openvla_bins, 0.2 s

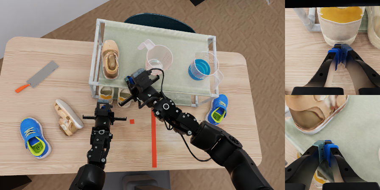R -51 -53 701, -62 -54 57, 77 -57 29, 0. L -153 53 832, -11 -52 84, 98 7 17, 0. Camera 864, 17 -27 -95

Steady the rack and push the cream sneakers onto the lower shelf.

128 128 128 128 129 128 0 125 112 129 126 129 132 0
